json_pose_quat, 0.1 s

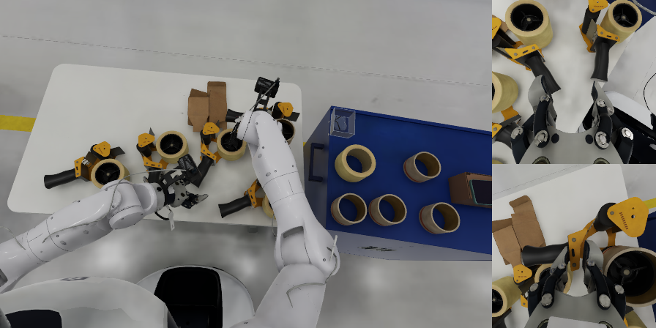R 611 -330 136, 61 -14 -78, -31 -95 -7, 24. L 367 -135 122, 32 -71 -63, -87 -48 10, 68. Camera 154 -205 934, 34 -8 -94, -3 -100 8
{"right": {"position": [0.611, -0.330, 0.136], "rotation": [0.019, 0.930, -0.158, 0.330], "gripper": 0.024}, "left": {"position": [0.367, -0.135, 0.122], "rotation": [0.257, 0.788, -0.440, 0.346], "gripper": 0.068}}

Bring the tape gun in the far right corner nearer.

{"right": {"position": [0.578, -0.329, 0.143], "rotation": [-0.003, 0.940, -0.084, 0.331], "gripper": 0.000}, "left": {"position": [0.367, -0.135, 0.123]}}
